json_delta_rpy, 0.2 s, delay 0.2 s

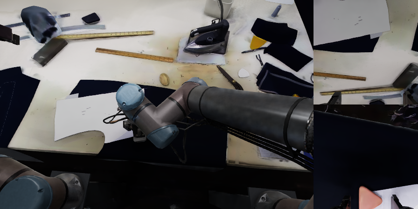R 274 106 27, 0 -1 -100, -17 99 -1, 60. L 375 442 428, 47 0 -88, 1 100 0, 88. Camera 69 -6 745, 41 8 -91, 8 -100 -6

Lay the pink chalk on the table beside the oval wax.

{"right": {"position": {"x": 0.0, "y": 0.1, "z": -0.4}, "grip": 0.68}}
